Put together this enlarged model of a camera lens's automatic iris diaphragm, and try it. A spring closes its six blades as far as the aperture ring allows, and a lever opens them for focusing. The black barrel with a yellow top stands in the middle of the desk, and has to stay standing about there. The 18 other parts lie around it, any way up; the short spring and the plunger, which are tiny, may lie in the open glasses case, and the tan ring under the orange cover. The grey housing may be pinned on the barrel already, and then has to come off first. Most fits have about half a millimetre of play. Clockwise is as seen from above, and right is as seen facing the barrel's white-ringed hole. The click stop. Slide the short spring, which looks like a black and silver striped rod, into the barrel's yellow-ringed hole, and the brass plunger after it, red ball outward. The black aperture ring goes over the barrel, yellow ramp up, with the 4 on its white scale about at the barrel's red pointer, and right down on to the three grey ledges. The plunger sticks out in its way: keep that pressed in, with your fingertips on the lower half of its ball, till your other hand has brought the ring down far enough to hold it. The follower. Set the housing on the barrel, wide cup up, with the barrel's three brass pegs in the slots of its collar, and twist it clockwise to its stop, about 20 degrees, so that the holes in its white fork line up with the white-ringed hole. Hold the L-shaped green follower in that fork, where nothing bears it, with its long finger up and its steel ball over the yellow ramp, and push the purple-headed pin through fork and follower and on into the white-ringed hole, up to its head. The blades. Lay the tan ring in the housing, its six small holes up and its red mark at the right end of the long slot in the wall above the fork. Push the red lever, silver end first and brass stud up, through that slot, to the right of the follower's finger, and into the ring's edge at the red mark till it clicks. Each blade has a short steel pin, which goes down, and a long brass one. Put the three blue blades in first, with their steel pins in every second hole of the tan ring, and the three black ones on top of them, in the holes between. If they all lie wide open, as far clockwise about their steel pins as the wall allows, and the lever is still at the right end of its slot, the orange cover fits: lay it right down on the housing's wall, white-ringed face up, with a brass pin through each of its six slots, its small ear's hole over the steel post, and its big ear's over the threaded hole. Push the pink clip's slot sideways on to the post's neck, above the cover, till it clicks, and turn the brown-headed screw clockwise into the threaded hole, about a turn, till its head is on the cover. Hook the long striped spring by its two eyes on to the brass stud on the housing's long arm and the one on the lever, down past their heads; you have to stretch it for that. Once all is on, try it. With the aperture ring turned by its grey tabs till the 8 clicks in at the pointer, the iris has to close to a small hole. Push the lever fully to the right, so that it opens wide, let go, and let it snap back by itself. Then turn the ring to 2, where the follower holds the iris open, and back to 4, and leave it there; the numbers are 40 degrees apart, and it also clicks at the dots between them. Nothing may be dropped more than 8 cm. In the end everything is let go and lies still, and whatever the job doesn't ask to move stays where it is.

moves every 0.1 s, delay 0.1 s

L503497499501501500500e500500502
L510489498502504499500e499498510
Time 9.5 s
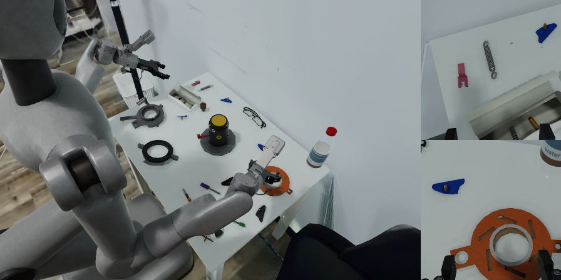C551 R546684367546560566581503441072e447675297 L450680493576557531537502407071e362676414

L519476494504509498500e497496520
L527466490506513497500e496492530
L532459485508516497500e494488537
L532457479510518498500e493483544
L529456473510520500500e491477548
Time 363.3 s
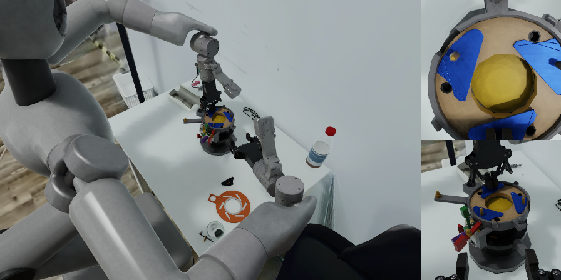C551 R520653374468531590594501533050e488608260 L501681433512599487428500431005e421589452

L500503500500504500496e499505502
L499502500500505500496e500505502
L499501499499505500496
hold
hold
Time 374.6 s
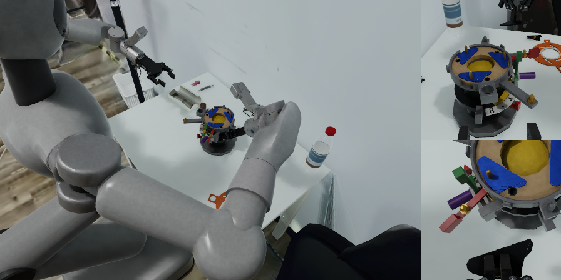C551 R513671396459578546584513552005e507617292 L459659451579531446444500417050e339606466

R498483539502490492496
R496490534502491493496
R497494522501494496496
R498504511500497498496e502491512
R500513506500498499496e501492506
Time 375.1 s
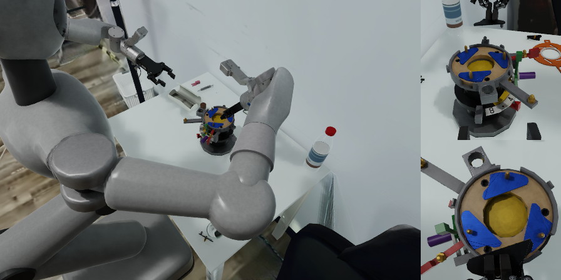C551 R512666412460581543577504564005e511612308 L459659451579531446444500417050e339606466

R502514504
R501510504500499499496
R500509503
R500508503500499499496
R501508502e501494502
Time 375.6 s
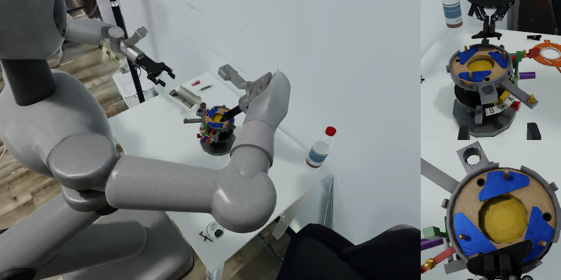C551 R512671414461582542575502566005e511611311 L459659451579531446444500417050e339606466

R500507502e501492502
R503504502
R502503503
R501503502501500499496
R500502501
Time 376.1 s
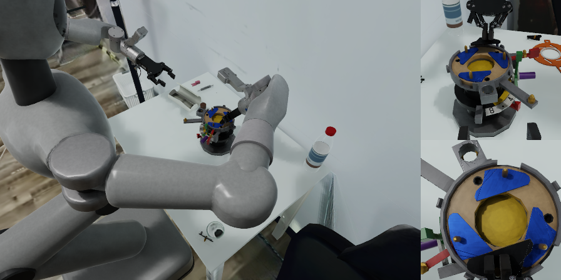C551 R512675415461582542575502566005e512610312 L459659451579531446444500417050e339606466

hold
hold
hold
R501502500499500499496
R501504500498500497496
R500505501497500496496
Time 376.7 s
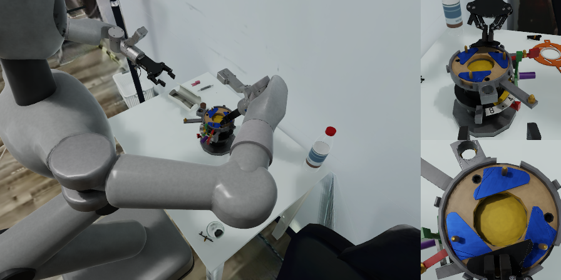C551 R512676415463583541575501566005e512610312 L459659451579531446444500417050e339606466

R499503502497500497496
R499501502
R500499502e500494502
R501499501e500494501
R502497502
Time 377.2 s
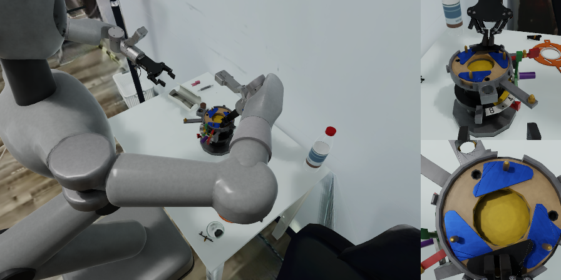C551 R512678415465586538575501566005e512609314 L459659451579531446444500417050e339606466

R501498502
R500498501
hold
hold
hold
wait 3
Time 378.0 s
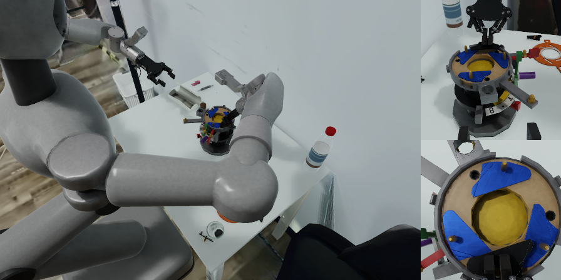C551 R512677415466586538575501566005e512608314 L459659451579531446444500417050e339606466

R500501501
R500503502501499499496
R499503502
R498504501
R498503500
R499503500
R499503499
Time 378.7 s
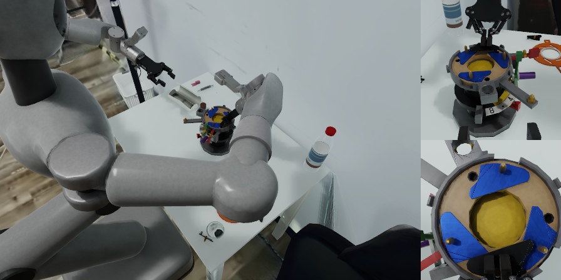C551 R512678416466586539575499567005e512608314 L459659451579531446444500417050e339606466

R499503499e500494501
R500503499e500493501
R502500500
R501500501
R501501502
hold
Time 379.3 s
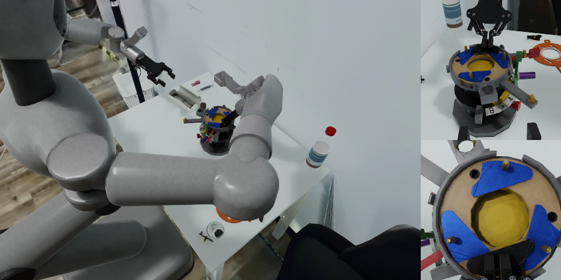C551 R512679416466586539574499567005e512606314 L459659451579531446444500417050e339606466

R500502500500501500496
R500503500500503500496
R500503500500504500496
R501503500500504500496
R501501499500505500496
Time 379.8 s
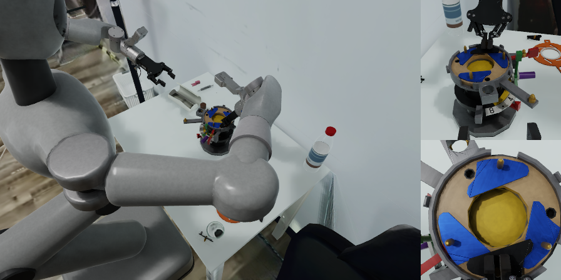C551 R512680416468586540577499564005e512607314 L459659451579531446444500417050e339606466

R500500500500503500496
hold
hold
hold
R500500500501500501514
R500500500501500501509
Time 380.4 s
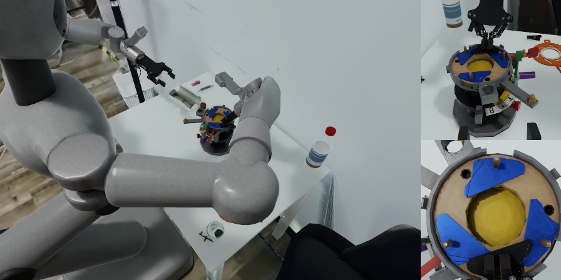C551 R512680416469586541579499561006e512607313 L459659451579531446444500417050e339606466

R501500500500501500506
hold
hold
hold
hold
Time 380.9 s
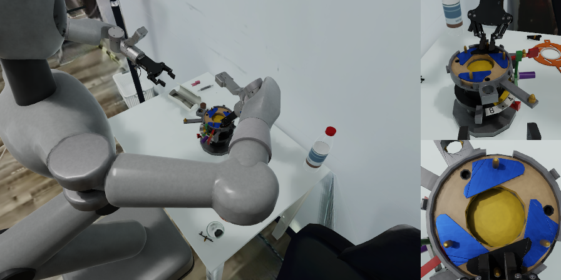C551 R512680416469586541579500561014e512607312 L459659451579531446444500417050e339606466

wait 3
R500488500
R500476500
R497480486502505499508
R493492472503512499508
R494500473502510500506
R494507473502510500500
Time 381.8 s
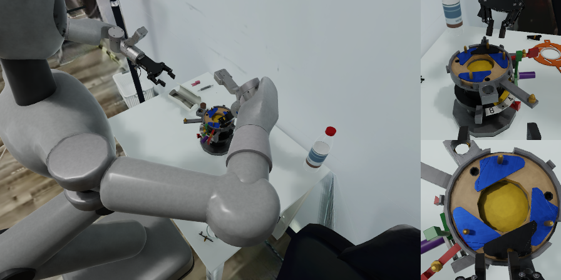C551 R510673410474585546585497552020e510605301 L459659451579531446444500417050e339606466

R494511470503513500500
R495511472502511501500
R496512472503512500500
R497513468504515500500
R496512472501511501500
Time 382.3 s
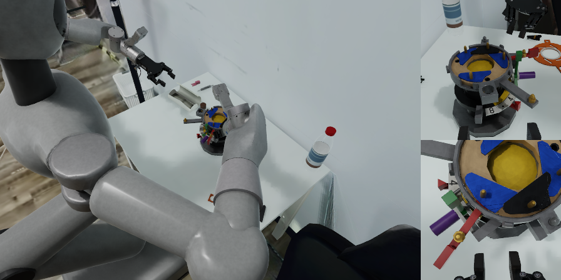C551 R508677397487581556595493532021e504608283 L459659451579531446444500417050e339606466

R498512474502511500500
R499512471504515500500
R498512475501511501500
R498513475501511500500
R500514471504516500500
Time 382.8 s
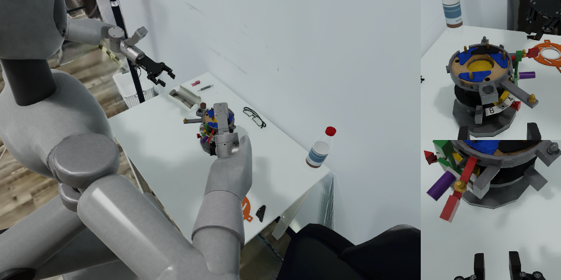C551 R508682385501578562599491510021e495608267 L459659451579531446444500417050e339606466

R501518464504518501500
R503518464503518501500
R504518466503518501500
R505518468503519500500
R506518469503519500500
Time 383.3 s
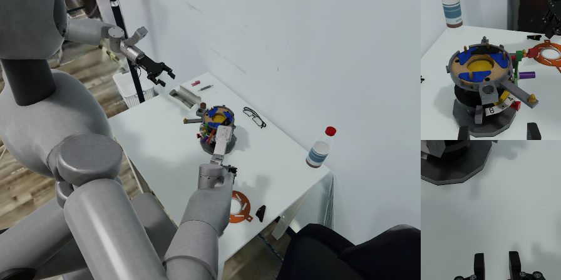C551 R512689370523573565597490476021e483604256 L459659451579531446444500417050e339606466

R506518471504518501500
R509518472504518501500
R510518473503518501500
R513518475503518501500
R514518476504518500500
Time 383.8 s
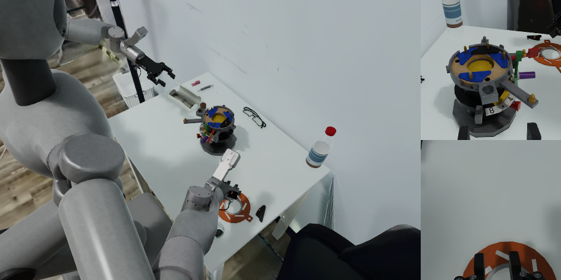C551 R518696356545567559583493444021e480602254 L459659451579531446444500417050e339606466

R515519479504517500500
R515519480503517501500
R517517483503516500500
R514515488503513500500
R511513491503510500500
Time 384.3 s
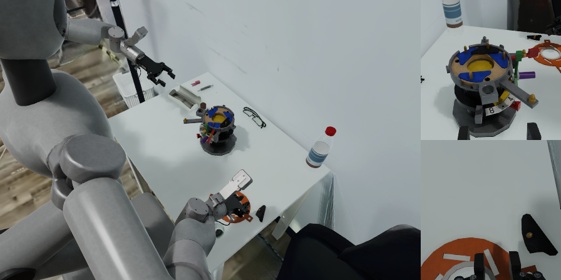C551 R528703346563562546560498420021e484606257 L459659451579531446444500417050e339606466

R509510494502508500500
R508508495501506500500
R507506497501505500500
R506506497501504500500
R504505498501503500500
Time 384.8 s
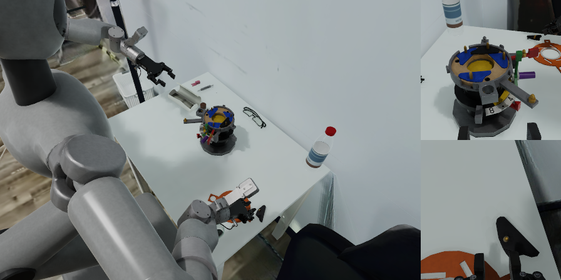C551 R533706343570560539549500413021e488609260 L459659451579531446444500417050e339606466

R504505497500503501500
R504505498500503501500
R505504499501503500500
R504503500501502499500
R502502499
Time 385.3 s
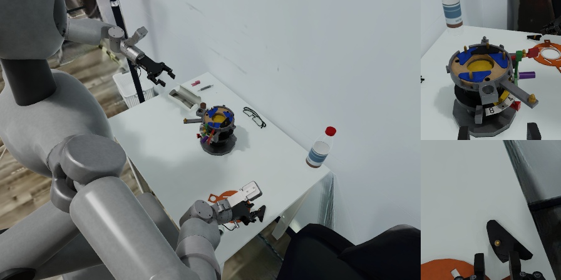C551 R536708341572560536544502410021e490610262 L459659451579531446444500417050e339606466

hold
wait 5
R505507503500500500496
R510511506500501500495
R510511507
R509508506
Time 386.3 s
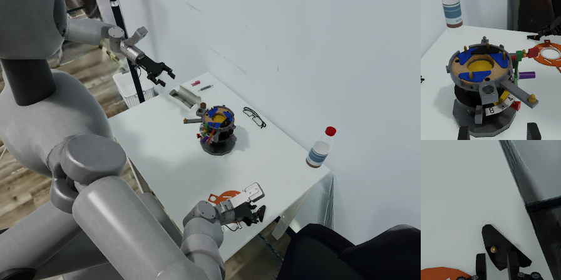C551 R538711342572560535543501410018e492612264 L459659451579531446444500417050e339606466

R508506505
R506504504
R505503504
R505503504
R505503504
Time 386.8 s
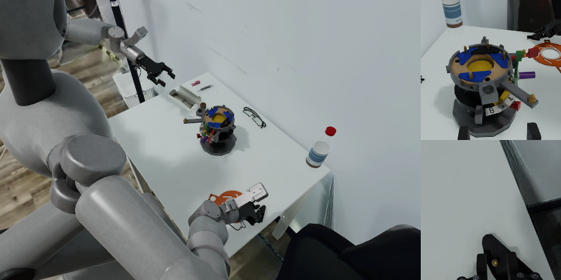C551 R542714344572560535543501410017e494615267 L459659451579531446444500417050e339606466

R503502503
R503501502501500500494
R504502502501500500494
R503501502
R501500502
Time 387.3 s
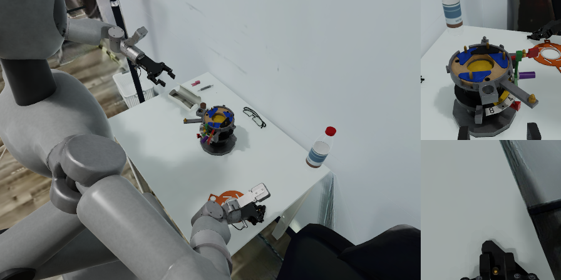C551 R543715344572560535543502410012e494616268 L459659451579531446444500417050e339606466

hold
hold
hold
R501498500
R501498500
R500498500
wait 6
R501499500500500500488
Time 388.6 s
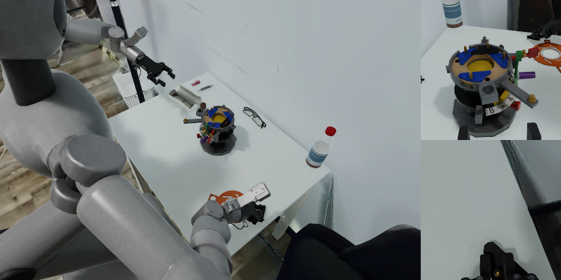C551 R543715345572559535543502410012e494616268 L459659451579531446444500417050e339606466

R501500500500500500488
R500500500500500500495
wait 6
R500491500
R500481500
R500467503500499499496
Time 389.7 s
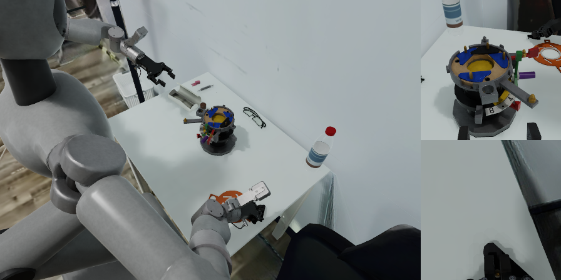C551 R543713345572560535543502410005e494614267 L459659451579531446444500417050e339606466

R499458507
R492456519500495500496
R485459530499491501496
R480463537498490502496
R479466541498489501496
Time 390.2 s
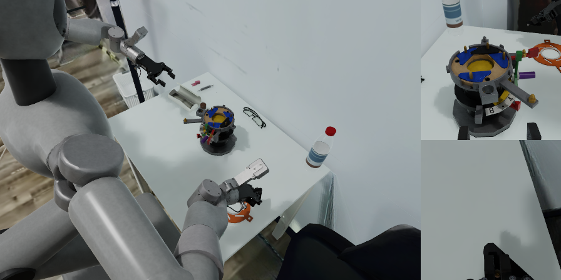C551 R537695354567563540552500414005e489608261 L459659451579531446444500417050e339606466

R481473538499490501496
R483479534499491501496
R484481531499491501496
R491488520500495500496
R491489520500495500496
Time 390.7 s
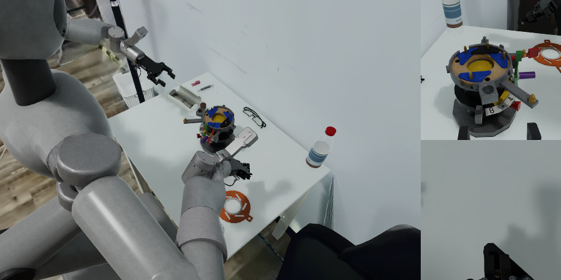C551 R528684370558566548565499424005e492608264 L459659451579531446444500417050e339606466

R485488526498493502496
R483483532499491501496
R490488521500494500496
R489491520499495500496
R485489526498493501496
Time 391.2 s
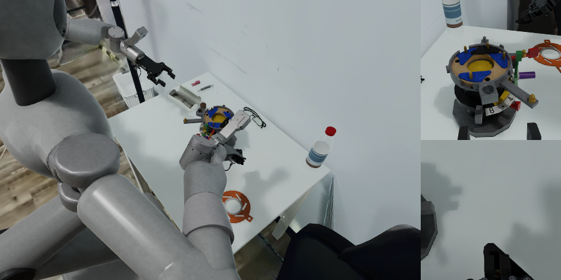C551 R522679380551568552572498431005e497609270 L459659451579531446444500417050e339606466

R482485533499490501496
R492490520500494500496
R491492520500495501496
R485492526498493502496
R483487533498491501496
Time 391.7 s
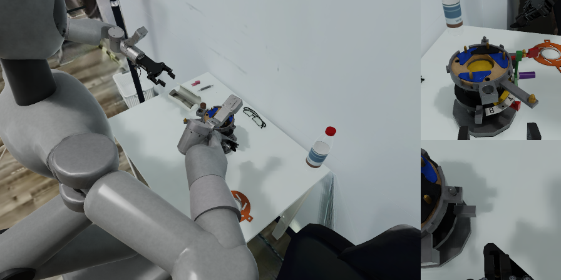C551 R515674392543571556580499440005e502610278 L459659451579531446444500417050e339606466

R491491521499494500496
R490492521500495500496
R485494526499493501496
R481491533498490501496
R489494521499494501496
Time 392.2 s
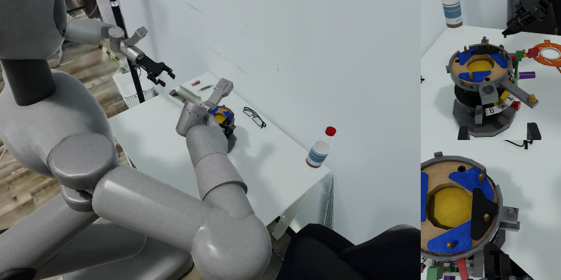C551 R508671404534574558587499451005e507609289 L459659451579531446444500417050e339606466

R489495522500494501496
R485497526498493501496
R483495530498492501496
R488496522499494501496
R492502516500496501496
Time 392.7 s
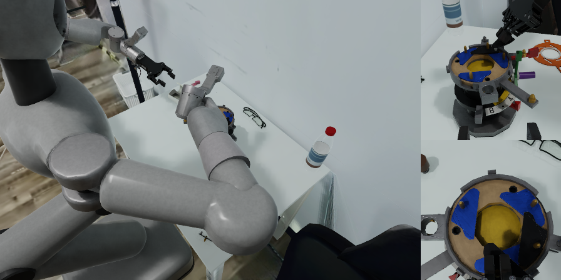C551 R501669416525576559592499462005e511609301 L459659451579531446444500417050e339606466

R493507514500496501496
R492509512499496501496
R493509508498497501496
R494508507
R495507506
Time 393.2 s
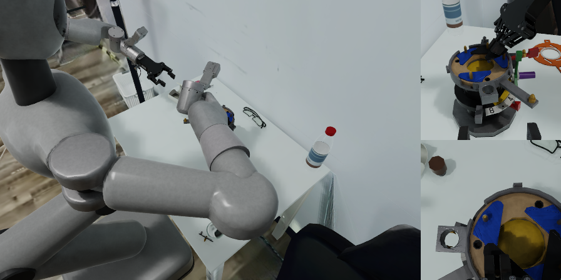C551 R498671422521577560594500467005e511609307 L459659451579531446444500417050e339606466

R496506505500498500496
R497505505
R497506504499499501496
R496506504499498501496
R497505503
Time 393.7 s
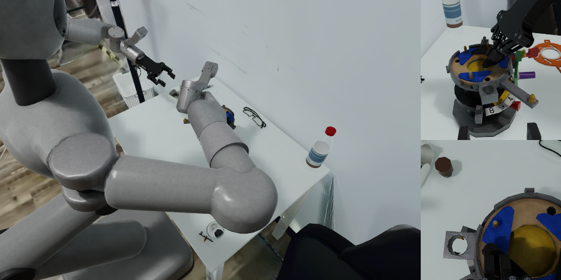C551 R496673425519577561595500469005e512610310 L459659451579531446444500417050e339606466

R498503501
R499502500
R499502500
R499502500
R499502500
R499502500
R499502500
R500502499
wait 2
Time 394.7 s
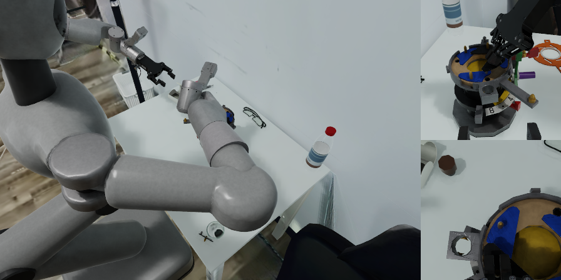C551 R495674425518577561596501471005e512610311 L459659451579531446444500417050e339606466

hold
R500503499
R500505499501501499496
R500504499
R499505498
R500505499501500499496
R500504499
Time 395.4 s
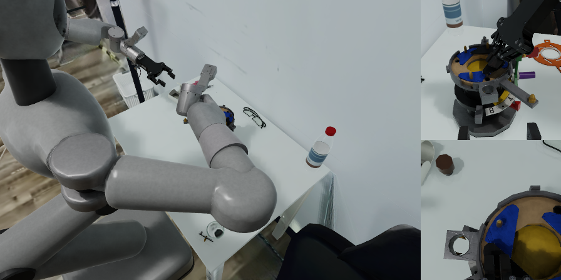C551 R496675425520577561595500470005e511611311 L459659451579531446444500417050e339606466

R499502499
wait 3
R499501500
R498503500501499501496
R498503500
R500502499
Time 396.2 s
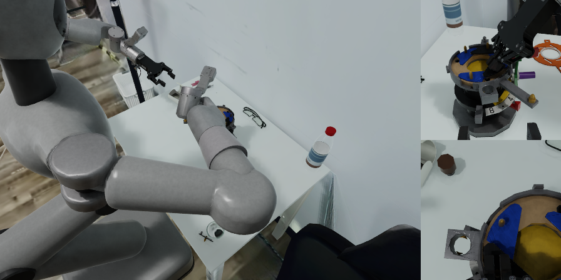C551 R495677425519576562596500471005e511612310 L459659451579531446444500417050e339606466

R500501499
R501501499
hold
R501501500
hold
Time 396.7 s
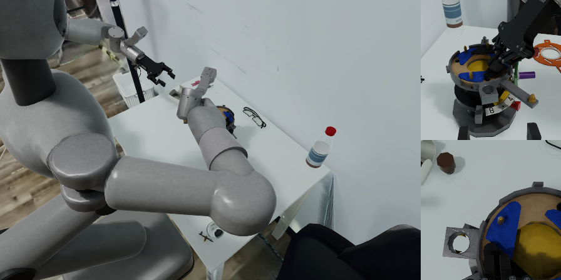C551 R495677425519576562596501471005e511612310 L459659451579531446444500417050e339606466

R501501501
R501502501
R500502500
R499502500500502500496
R499503500500504500496
R498503500500505500496
R499502500499505500496
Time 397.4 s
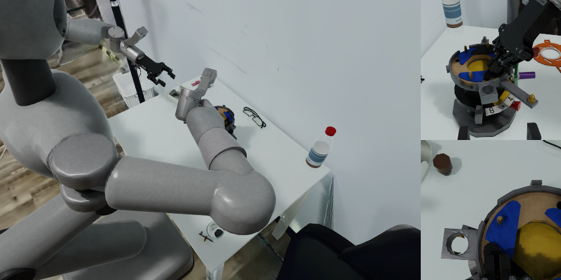C551 R495678425521576562594501467005e511613310 L459659451579531446444500417050e339606466

hold
hold
hold
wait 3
R500499500500500500514
R500499500500500500509
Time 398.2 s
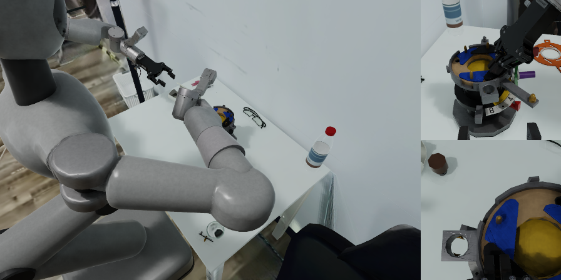C551 R495679425523576561593501464006e511614312 L459659451579531446444500417050e339606466

R500499500500500499506
hold
hold
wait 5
R500488500
R500476500
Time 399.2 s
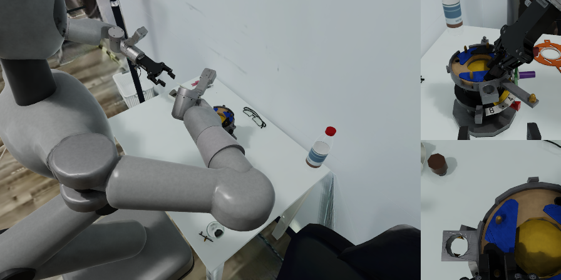C551 R495678425523576560593500464014e511614312 L459659451579531446444500417050e339606466

R516474502506502498500
R531479501510504496500
R529488497508504498500
R529493494508504497500
R534494493510504495500
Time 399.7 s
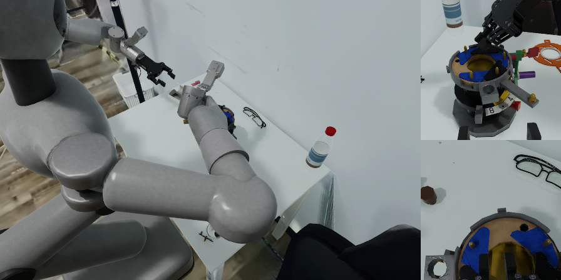C551 R505668425529567568592500460014e511611305 L459659451579531446444500417050e339606466

R535498490509503495500
R534498486508502493500
R535497483508502492500
R530498482507501493500
R528498478506499491500
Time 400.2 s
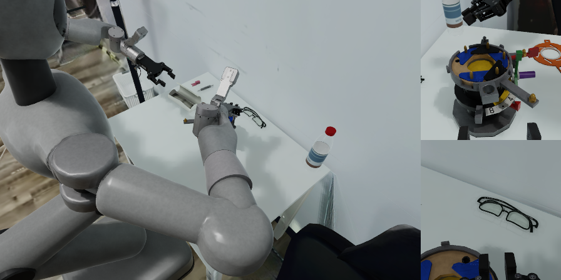C551 R521663421539549578590495458014e508612292 L459659451579531446444500417050e339606466

R528497474506498488500
R522500477504499491500
R516503475502497491500
R514502470502493487500
R512507463499492486500
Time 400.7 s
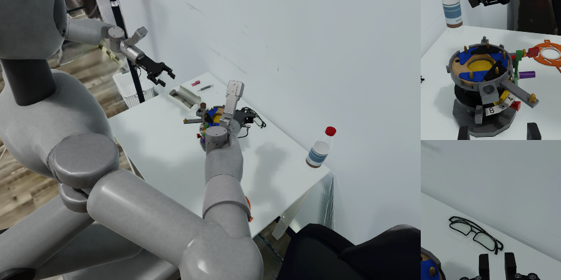C551 R530660411541532585591479464014e502611279 L459659451579531446444500417050e339606466

R508510462497492486500
R501513463495491487500
R497516463493490488500
R494518464493490489500
R493519465492491490500
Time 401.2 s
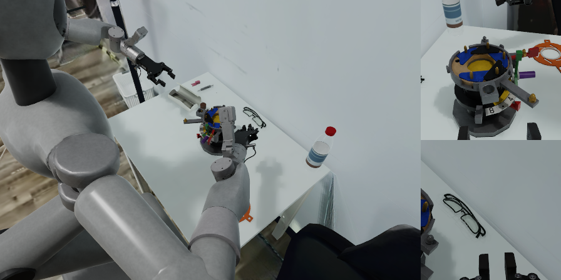C551 R529665394531528591588454484014e493608265 L459659451579531446444500417050e339606466

R495514476494495495500
R494513477494495496500
R488517473492491494500
R492516475493493495500
R493516475493494496500
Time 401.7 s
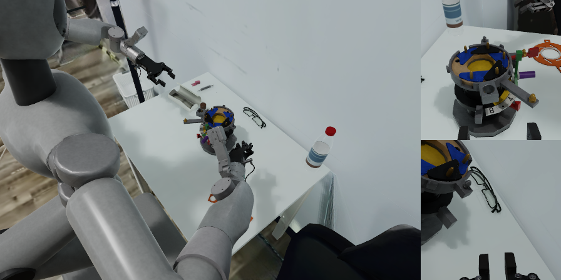C551 R524672382521536591582443504014e486606258 L459659451579531446444500417050e339606466

R489519471491492495500
R491518472492494496500
R491517472492494497500
R489519470491493496500
R491518471491494496500
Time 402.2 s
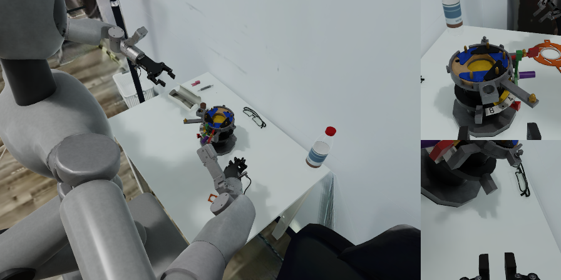C551 R517680370511547588574438524014e479603253 L459659451579531446444500417050e339606466

R490518470491494497500
R489518469491493497500
R490518469490493498500
R490517468490494498500
R490516467490494497500
